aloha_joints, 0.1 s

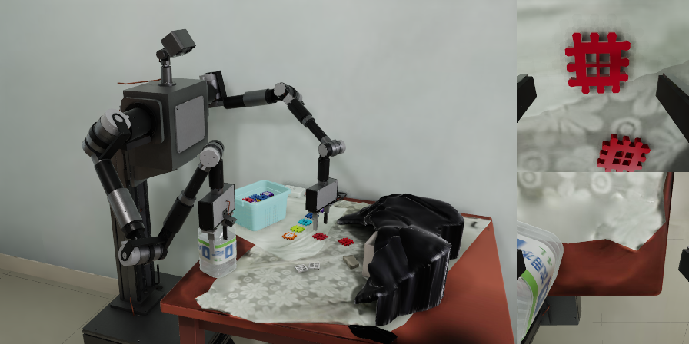R joints 136 -66 -89 -106 36 150 15, 393 -420 179, 1 1 -100, -1 -100 -1, 82. L joints -13 103 59 -45 31 -63 -17, 594 49 58, -1 1 -100, 31 95 0, 65. Camera 955 -1611 881, -32 88 -34, 94 34 0
[-0.227, 1.801, 1.035, -0.792, 0.535, -1.098, -0.296, 0.79, 2.380, -1.150, -1.561, -1.854, 0.624, 2.620, 0.257, 1.00]

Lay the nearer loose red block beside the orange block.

[-0.204, 1.803, 1.044, -0.778, 0.537, -1.088, -0.292, 0.80, 2.380, -1.150, -1.561, -1.854, 0.624, 2.620, 0.257, 1.00]
